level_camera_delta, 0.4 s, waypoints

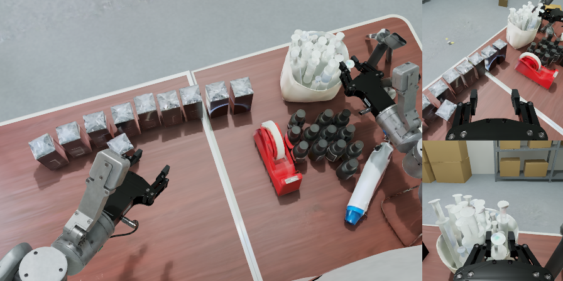R 307 863 475, -44 13 89, 90 5 44, 24. L -108 735 208, 45 46 76, 86 0 -51, 50. Camera 1012, 0 94 33, 100 0 0

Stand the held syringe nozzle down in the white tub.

R499500499500500500501 L500500500500500500499
